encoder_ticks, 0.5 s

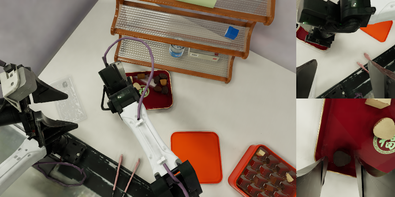R joints 62 143 126 -49 3 7, 270 176 41, 25 34 -91, 79 -61 -1, 45. L joints -2 35 69 -68 35 5, 135 213 319, 70 -56 -44, -50 -83 24, 86. Camera 150 -2 761, 23 14 -96, 51 -86 0
2759,3671,3487,1486,2084,2133,45,2027,2447,2833,1279,2447,2108,86

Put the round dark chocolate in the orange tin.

2759,3679,3467,1502,2087,2138,45,2027,2447,2833,1279,2447,2108,86
